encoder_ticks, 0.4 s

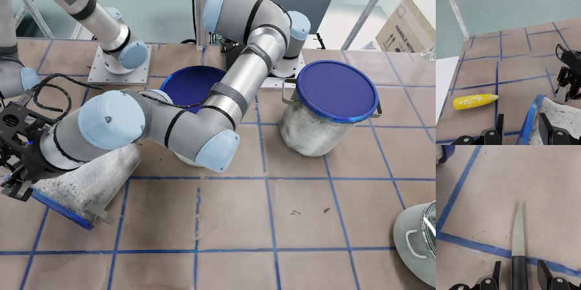R joints 39 -66 128 -167 -59 -62, 527 -607 18, 53 14 -84, 26 -97 0, 41. L joints -118 -147 -29 -58 46 54, 680 -362 340, 4 -81 -58, -99 5 -14, 40. Camera 867 4 795, -49 6 -87, 2 100 6
2492,1302,3501,149,1374,1338,41,701,373,1715,1392,2574,2658,40

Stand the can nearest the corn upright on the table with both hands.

2497,1194,3464,313,1363,1294,40,701,373,1715,1392,2574,2658,40
